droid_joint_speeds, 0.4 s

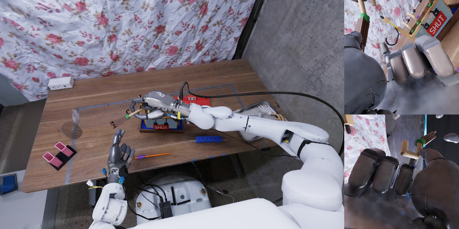R joints -9 -56 -74 -114 -7 18 -18, 453 116 316, -2 87 -49, -81 -31 -51, 7, tips -40 -147 232, -41 -164 235, -20 -140 138, -1 -141 133, 16 -150 128. L joints 105 0 -1 -153 -57 24 30, 408 176 260, 74 -54 40, 42 -8 -90, 38, tips -87 138 213, -87 189 218, -43 153 124, -25 150 119, -9 162 112. Camera 41 38 878, 56 -10 -83, -18 -98 0

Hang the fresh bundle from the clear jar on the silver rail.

[0.05, -0.01, 0.01, 0.02, -0.04, 0.02, 0.08, 1.00, 0.000, 0.000, 0.000, 0.000, 0.000, 0.000, 0.000, 0.000, 0.000, 0.000, 0.000, 0.000, 0.000, 0.000, 0.000, -0.03, 0.07, -0.17, 0.02, -0.07, 0.06, -0.07, 0.57, 0.000, 0.000, 0.000, 0.000, 0.000, 0.000, 0.000, 0.000, 0.000, 0.000, 0.000, 0.000, 0.000, 0.000, 0.000]
